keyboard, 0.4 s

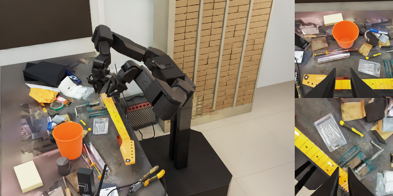R -281 1069 1626, -15 97 -21, -92 -6 40, 14. L -189 929 1393, -66 71 -24, -34 0 94, 24. Base. Camera 1267, 0 56 83, 100 0 0

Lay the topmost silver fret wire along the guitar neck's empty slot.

R> d8 f31 s34 i4 q8 l4 L> x1
